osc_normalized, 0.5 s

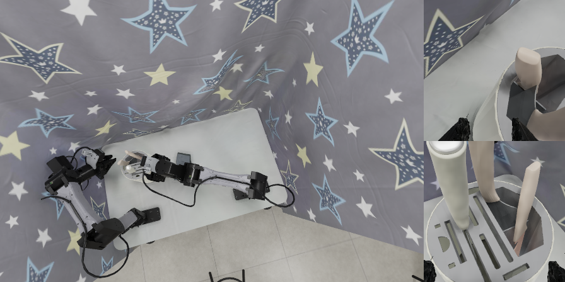R 217 156 279, 39 79 -48, 90 -44 -1, 66. L 293 315 262, 44 -65 -62, -75 -64 14, 27. Camera 46 -91 1163, 24 -6 -97, -24 -97 0

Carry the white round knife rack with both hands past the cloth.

[-0.081, -0.176, 0.088, 0.000, -0.003, 0.000, -1.00, 0.000, 0.000, 0.000, 0.000, 0.000, 0.000, 0.42]
